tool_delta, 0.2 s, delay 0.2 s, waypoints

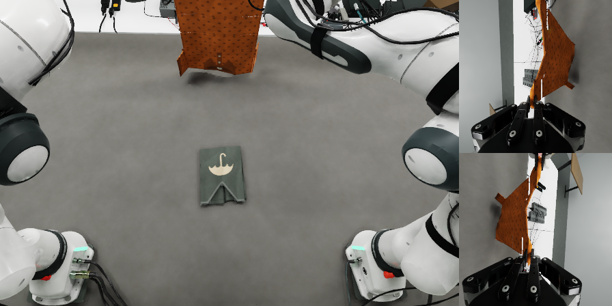R 99 524 767, -17 71 69, -6 -70 71, 11. L -129 523 773, 0 74 67, 7 67 -74, 12. Camera 1023, 3 92 39, 100 -3 0

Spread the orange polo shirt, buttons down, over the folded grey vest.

R509518513491497500489 L488495500497505502489
